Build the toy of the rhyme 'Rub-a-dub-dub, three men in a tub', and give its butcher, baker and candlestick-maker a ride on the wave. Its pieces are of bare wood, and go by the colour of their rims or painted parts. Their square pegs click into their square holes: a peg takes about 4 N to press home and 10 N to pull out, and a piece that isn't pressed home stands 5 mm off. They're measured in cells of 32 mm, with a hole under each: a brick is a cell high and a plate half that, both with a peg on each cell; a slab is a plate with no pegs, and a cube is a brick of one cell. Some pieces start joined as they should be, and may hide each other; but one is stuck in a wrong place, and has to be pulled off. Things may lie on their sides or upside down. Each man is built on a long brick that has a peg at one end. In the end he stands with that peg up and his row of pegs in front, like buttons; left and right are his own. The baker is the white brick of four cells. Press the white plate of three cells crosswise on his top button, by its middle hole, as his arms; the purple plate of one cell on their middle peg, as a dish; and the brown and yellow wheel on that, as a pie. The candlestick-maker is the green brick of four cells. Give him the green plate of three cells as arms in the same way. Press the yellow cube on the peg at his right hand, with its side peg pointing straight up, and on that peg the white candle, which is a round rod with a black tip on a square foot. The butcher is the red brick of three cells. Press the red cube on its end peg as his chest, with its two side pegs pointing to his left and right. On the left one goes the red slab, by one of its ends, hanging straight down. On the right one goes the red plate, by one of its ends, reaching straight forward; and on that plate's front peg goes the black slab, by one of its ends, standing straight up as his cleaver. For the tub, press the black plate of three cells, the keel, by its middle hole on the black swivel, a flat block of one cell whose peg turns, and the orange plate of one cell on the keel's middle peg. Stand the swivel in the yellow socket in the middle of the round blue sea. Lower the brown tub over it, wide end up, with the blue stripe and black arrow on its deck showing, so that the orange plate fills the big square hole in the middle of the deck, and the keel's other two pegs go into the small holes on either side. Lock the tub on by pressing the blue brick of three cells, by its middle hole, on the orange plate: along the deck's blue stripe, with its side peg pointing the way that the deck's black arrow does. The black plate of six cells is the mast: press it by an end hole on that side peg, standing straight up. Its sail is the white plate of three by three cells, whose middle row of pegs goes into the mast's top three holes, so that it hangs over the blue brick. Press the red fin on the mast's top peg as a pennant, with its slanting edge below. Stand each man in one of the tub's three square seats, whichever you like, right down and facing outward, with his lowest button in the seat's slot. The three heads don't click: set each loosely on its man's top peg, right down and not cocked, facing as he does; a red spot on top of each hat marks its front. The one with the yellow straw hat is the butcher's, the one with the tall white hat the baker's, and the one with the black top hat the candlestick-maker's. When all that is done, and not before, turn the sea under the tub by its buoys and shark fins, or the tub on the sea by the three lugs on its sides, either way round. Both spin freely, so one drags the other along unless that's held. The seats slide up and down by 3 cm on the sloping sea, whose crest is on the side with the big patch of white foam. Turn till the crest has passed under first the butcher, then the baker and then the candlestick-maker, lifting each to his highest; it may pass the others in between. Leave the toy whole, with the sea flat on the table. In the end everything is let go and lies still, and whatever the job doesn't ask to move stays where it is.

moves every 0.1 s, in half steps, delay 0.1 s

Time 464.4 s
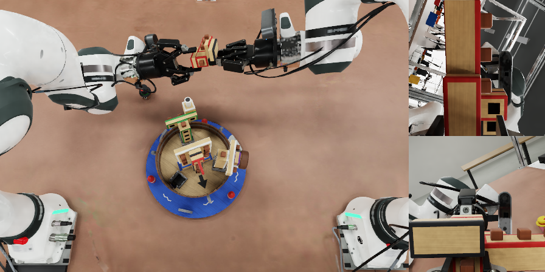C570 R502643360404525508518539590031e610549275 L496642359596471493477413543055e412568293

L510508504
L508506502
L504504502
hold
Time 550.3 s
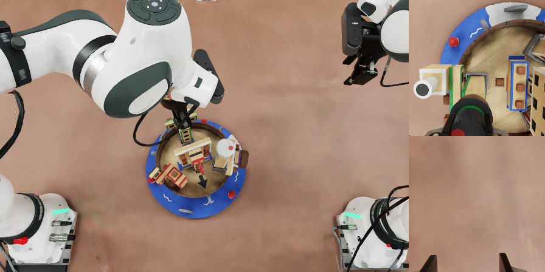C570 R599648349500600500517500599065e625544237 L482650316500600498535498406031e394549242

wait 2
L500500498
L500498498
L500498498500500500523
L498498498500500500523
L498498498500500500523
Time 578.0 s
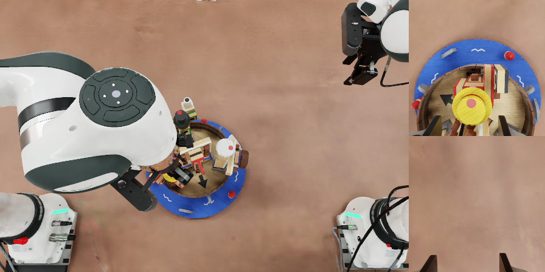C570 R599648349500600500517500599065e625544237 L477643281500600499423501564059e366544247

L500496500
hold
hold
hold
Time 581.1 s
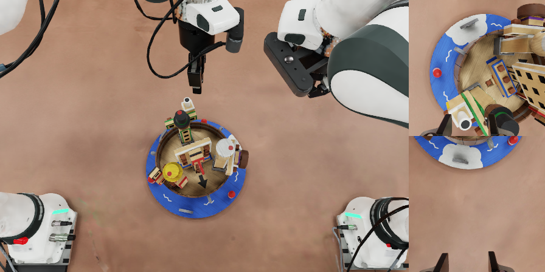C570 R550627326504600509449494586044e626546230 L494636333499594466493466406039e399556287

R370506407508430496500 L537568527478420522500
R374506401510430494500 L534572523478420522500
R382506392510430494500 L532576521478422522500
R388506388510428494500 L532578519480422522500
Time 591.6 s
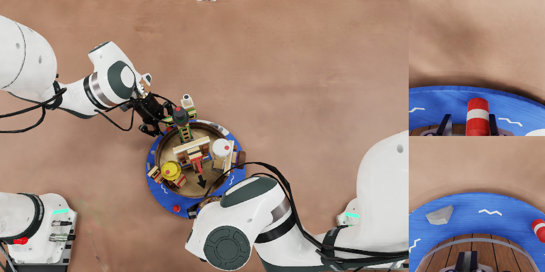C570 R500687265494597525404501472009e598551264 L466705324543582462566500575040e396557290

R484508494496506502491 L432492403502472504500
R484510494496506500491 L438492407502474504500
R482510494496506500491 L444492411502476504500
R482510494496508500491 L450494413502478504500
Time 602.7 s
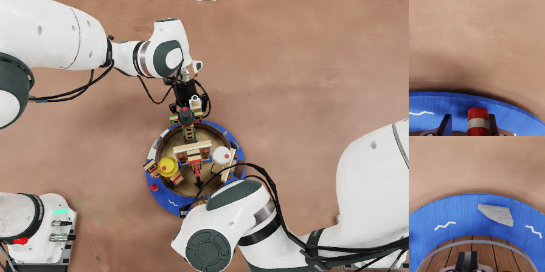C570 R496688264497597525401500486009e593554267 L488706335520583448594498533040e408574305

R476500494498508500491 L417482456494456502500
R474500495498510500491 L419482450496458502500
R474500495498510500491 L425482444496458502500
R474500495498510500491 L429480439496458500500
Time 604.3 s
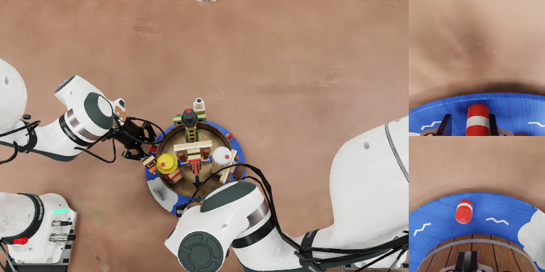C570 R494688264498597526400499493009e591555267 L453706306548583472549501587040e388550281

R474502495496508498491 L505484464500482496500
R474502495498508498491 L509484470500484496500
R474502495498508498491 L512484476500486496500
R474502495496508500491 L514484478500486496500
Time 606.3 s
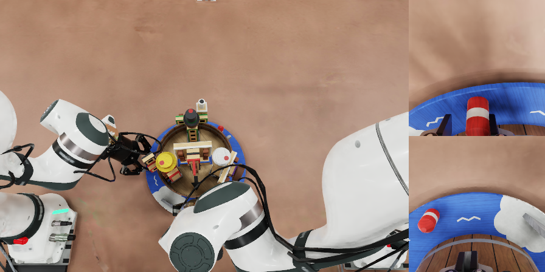C570 R492688263499597526400499499009e589556268 L453705297553583481535499594040e387547273

R478504494
R478504494
R478504494
R478504494 L498502504
R478504494 L498502504
R478504494 L498502504
R478504494 L498504504
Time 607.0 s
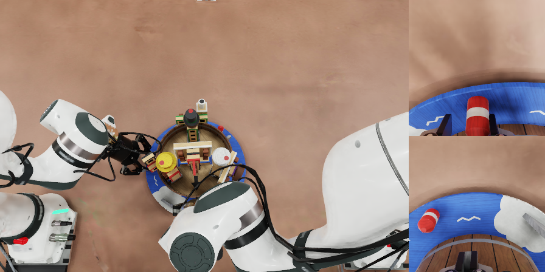C570 R492688263499597526400499499009e589556268 L453705297553582481535500594040e386547273

R478504494 L500502502
R478504494
R478504494
R478504494
R478504494 L494494502
R478504494 L490486504
R478504494 L474464511
R478504494 L460440515
R478504494 L462422519500502500500
R478504494 L470412519502504498500
R478504494 L485424538502516498500
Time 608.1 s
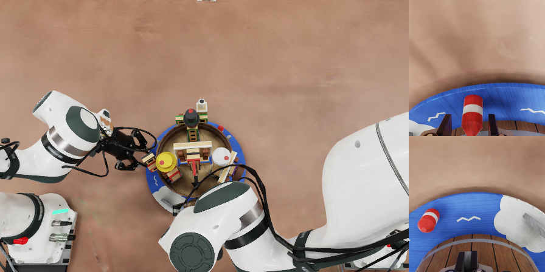C570 R492688263499597526400499499009e589556268 L449698301553582479536501593040e381545269

R478504494 L495440558502526500500
R478504494 L512470598502540500500
R478504494 L531494629500548500500
R478504494 L567508647500558500500
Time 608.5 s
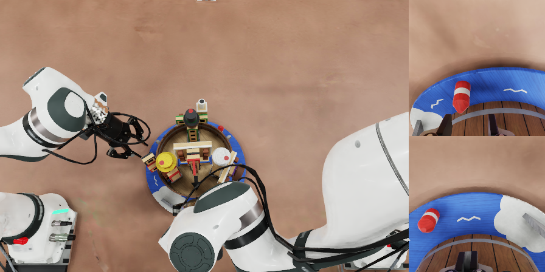C570 R492688263499597526400499499009e589556268 L448690308549583473549499587040e376544266

R478504494 L597524652498562502500
R478504494 L629534641496566504500
R478504494 L651540631494568504500
R478504494 L666538609496568504500
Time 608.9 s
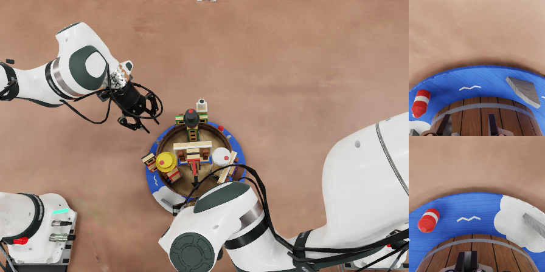C570 R492688263499597526400499499009e589556268 L458688327539583460574498567040e384550283

R478504494 L676536592496568502500
R478504494 L681532564498566502500
R478504494 L681528542498564502500
R478504494 L672526522500560504500
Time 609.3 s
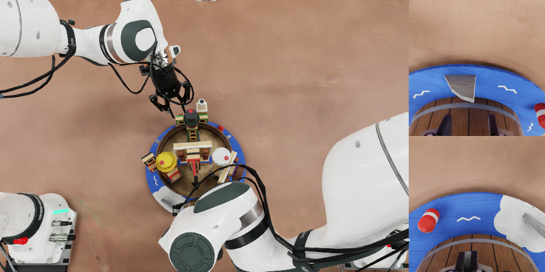C570 R492688263499597526400499499009e589556268 L480689337522582447593498537040e398564301

R478504494 L662524509502558504500
R478504494 L642530499502552502500e601652546
R478504494 L626534493502548502500e595654532
R480504494 L600530488502540502500
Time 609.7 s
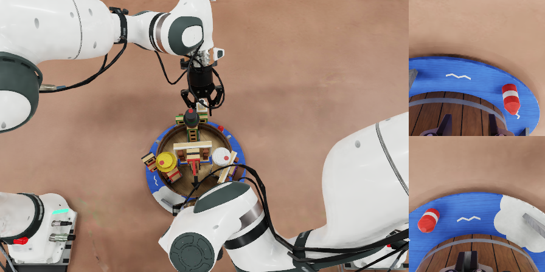C570 R492688263499597526400499499009e589556268 L500690335505582443600499507040e412581307

R480504494 L580524482502532502500
R480504494 L558522489502524500500
R480504494 L542520497502518500500
R480504494 L528518505502512498500
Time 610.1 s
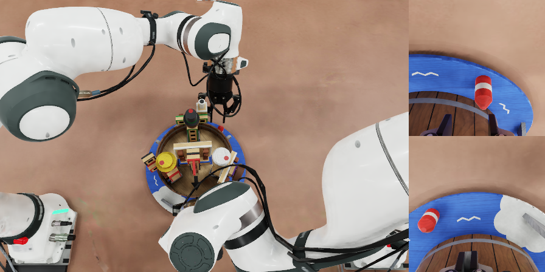C570 R492688263499597526400499499009e589556268 L510692331495582443600500492040e421593308

R480504494 L518516512502508498500
R480504494 L514516514502506498500
R480504494 L512514510502506498500
R480504494 L512514510502506498500
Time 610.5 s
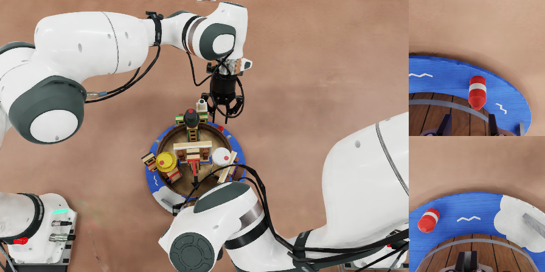C570 R492688263499597526400499499009e589556268 L512692331494582443599500490040e422596308

R480504494 L512514508502506498500
R480504494 L512514506
R480504494 L510510504
R480504494 L508506502
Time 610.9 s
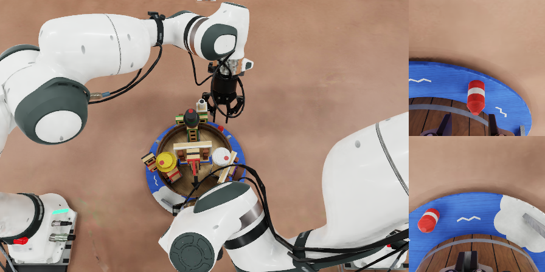C570 R492688263499597526400499499009e589556268 L512694332493582443599500488040e423598309

R480504494
R480504494
R480504494 L498494500
R480504494 L496496500
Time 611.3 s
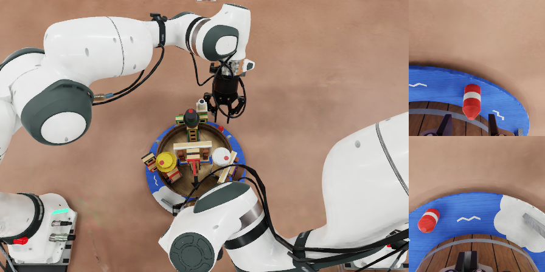C570 R492688263499597526400499499009e589556268 L513695332493582443599499487040e424600309

R480504494 L496498498
R480504494 L496498498
R480504494 L496498498
R480504494 L496498498
R480504494 L496498498
R480504494 L496498498
R480504494 L496508496
R480504494 L496518496
R480504494 L496532488
R480504494 L496544482
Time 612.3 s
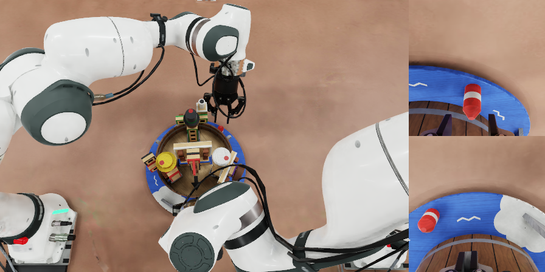C570 R492688263499597526400499499009e589556268 L513695332493582443599500487040e424600309

R480504494 L498552478
R480504494 L499556474
R480504494 L502550476
R480504494 L504540478
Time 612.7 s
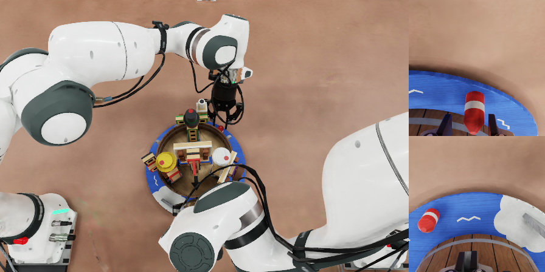C570 R492688263499597526400499499009e589556268 L512701328492582443599501486040e424600309

R480504494 L504526486
R480504494 L506514494
R480504494 L506506500
R480504494 L506504502
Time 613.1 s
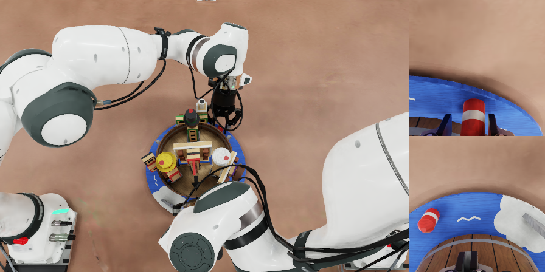C570 R492688263499597526400499499009e589556268 L512705326491582443599501486040e424600308

R480504494 L506504502
R480504494 L506504502
R478504494496506498491 L500498502502494496500
R478504494496506498491 L492492500502490498500
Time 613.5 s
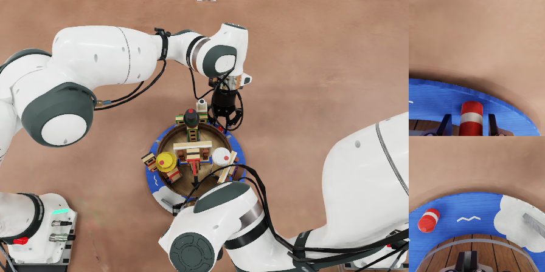C570 R492688263499597526400499499009e589556268 L512706327492582444599500487040e424600308

R476504494496508500491 L476488506500478500500
R476504494496508500491 L464482513498468500500
R476504496496508498491 L446482519496460500500
R476504496496508498491 L432482521496456502500
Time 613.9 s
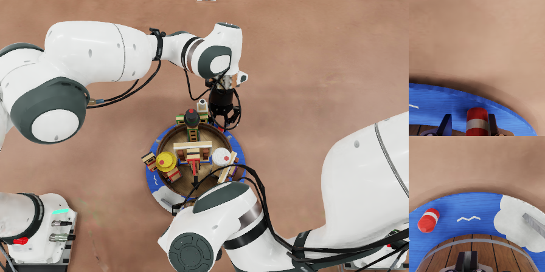C570 R492688264499597526400499500009e589556268 L511706329498584445600498493040e421596309

R476504494496508498491 L420484518496456504500
R476504494496508498491 L414484512496456504500
R476504492496508498491 L410484502494456504500
R476504492496508498491 L410484496494456504500
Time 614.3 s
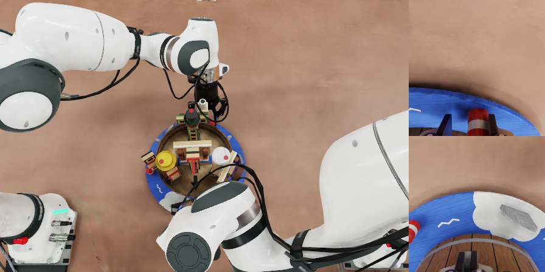C570 R491688264500597526400499501009e588556268 L502706334509583446599497511040e414586310

R476506492496508500491 L408484486494456506500
R476506492496508500491 L410484480494456506500
R476506492496508500491 L409484470494456506500
R474506493496508500491 L411484464494456504500
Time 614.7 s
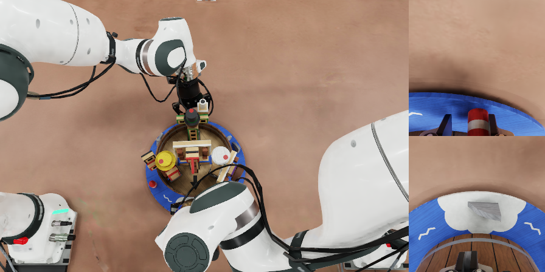C570 R491688264500596526400499502009e588557268 L490706336519583448595497530040e406576309

R474506493496510498491 L413482456494458504500
R474506493496510498491 L413482450494458504500
R474506493494510498491 L417482442494458502500
R474506493494510498491 L423484438494460502500
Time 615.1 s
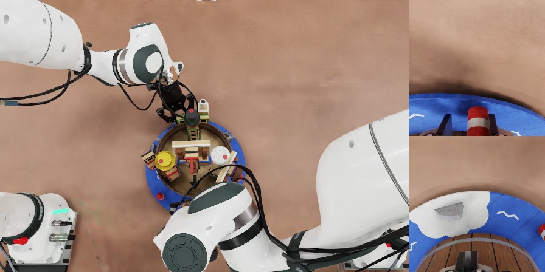C570 R490687264500596527400499504009e588557268 L478706334528583452588498548040e399568305

R476506492494508500491 L427484433496460500500
R474506495494508500491 L433484429496462500500
R474506495494510500491 L438484427496462498500
R474506495494510498491 L440484425498464498500
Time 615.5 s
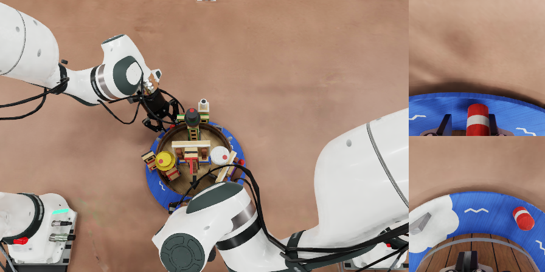C570 R490687264500596526400499505009e587557269 L468706327536583458576500565040e393560298

R474506495494510498491 L448486425498466498500
R474506495496510498491 L454486427498466500500
R474508493496510498491 L463486431498468500500
R474506493494510498491 L471486433498470498500
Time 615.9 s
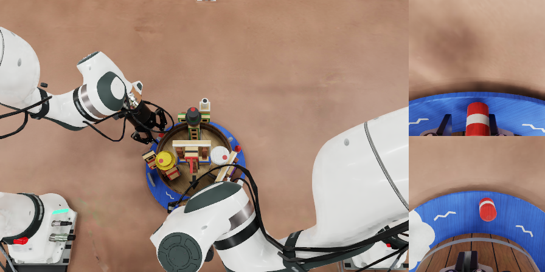C570 R489687264501596526400499507009e586558269 L460706318543583465564500577040e389555291

R474506493494510498491 L477486436498472498500
R474506493494510498491 L481486440498474496500
R474506493494510500491 L487486442498474498500
R474506493494510500491 L489486444500476498500
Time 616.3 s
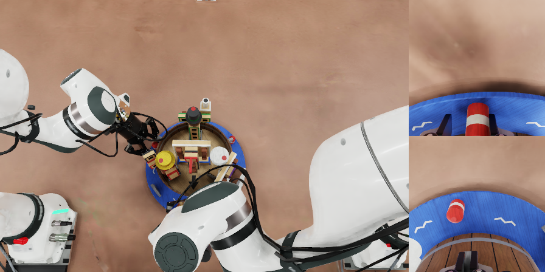C570 R488687264502596526400499509009e586558269 L455706310547583470553500585040e388551285

R474506493496508498491 L493486446500476498500
R474506495496508498491 L497486450500478498500
R476506494496508498491 L499486458500484498500
R476506494494508500491 L503486464500486498500
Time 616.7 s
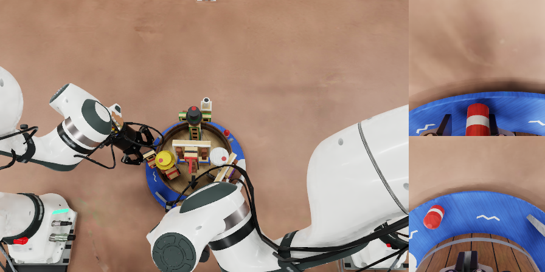C570 R488687264502596527401499511009e585559269 L453706303550583476543501590040e387549280

R476506494494508500491 L505488470500488496500
R476506494494508500491 L505488474500488496500
R476506494494508498491 L506488476500490496500
R474506495494508498491 L506490476500490498500
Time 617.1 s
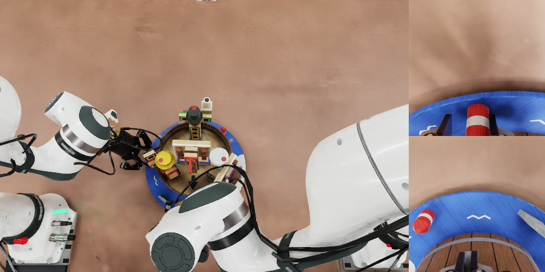C570 R488687264502596526401499512009e585559269 L452706300551583478539501592040e387549278

R474506495494510498491 L506490478500490498500
R474506495494510500491 L506490480500492498500
R474506495494510500491 L506490482
R474506495496510500491 L506490486
